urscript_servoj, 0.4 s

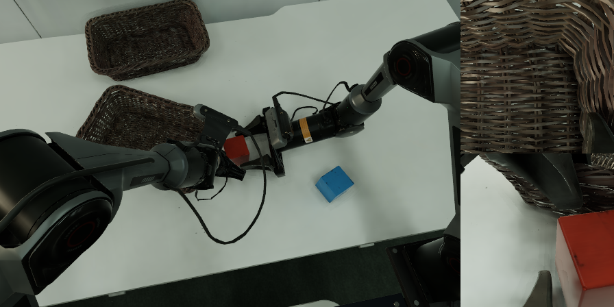R joints 13 139 -54 -77 -62 9, 311 -38 26, 7 91 -41, 100 -8 -1, 73. L joints -51 117 -54 66 19 -77, 301 43 48, 45 -10 -89, -53 -83 -17, 17. Camera 7 56 689, 41 -9 -91, -20 -98 0
servoj([0.2205, 2.4336, -0.9511, -1.3455, -1.0866, 0.1561]) # right
rq_move(67) # right
servoj([-0.8827, 2.0448, -0.9341, 1.1561, 0.3357, -1.3454]) # left
rq_move(213) # left

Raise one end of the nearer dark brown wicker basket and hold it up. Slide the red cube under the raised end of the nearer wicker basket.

servoj([0.2252, 2.4345, -0.9515, -1.3355, -1.0865, 0.1424]) # right
rq_move(224) # right
servoj([-0.8348, 1.9646, -0.9169, 0.9200, 0.2961, -1.0953]) # left
rq_move(255) # left
